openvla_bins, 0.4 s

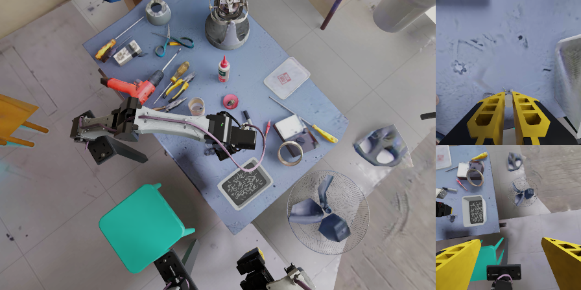R 123 300 551, 39 -8 92, 56 81 -17, 94. L 22 12 867, 7 20 98, 40 89 -21, 10. Camera 903, 0 -20 -98

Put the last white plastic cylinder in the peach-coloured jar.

128 128 128 128 128 128 255 128 128 127 128 128 128 15
